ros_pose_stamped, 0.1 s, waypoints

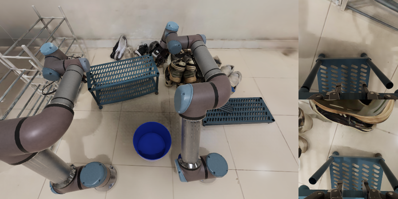R 726 -77 264, 6 27 -96, -97 -22 -13, 36. L 605 454 267, 17 -20 -96, 96 23 12, 36. Camera -96 24 1000, 56 -2 -83, -7 -100 -2
right_pose: {position: {x: 0.7261, y: -0.0770, z: 0.2639}, orientation: {x: -0.779, y: 0.611, z: 0.060, w: 0.129}}
right_gripper: {position: 0.0355}
left_pose: {position: {x: 0.6049, y: 0.4537, z: 0.2672}, orientation: {x: 0.618, y: 0.775, z: -0.024, w: 0.131}}
left_gripper: {position: 0.0356}

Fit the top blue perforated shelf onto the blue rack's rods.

right_pose: {position: {x: 0.7238, y: -0.0714, z: 0.2638}, orientation: {x: -0.778, y: 0.611, z: 0.065, w: 0.129}}
right_gripper: {position: 0.0350}
left_pose: {position: {x: 0.6038, y: 0.4474, z: 0.2663}, orientation: {x: 0.623, y: 0.770, z: -0.030, w: 0.134}}
left_gripper: {position: 0.0352}
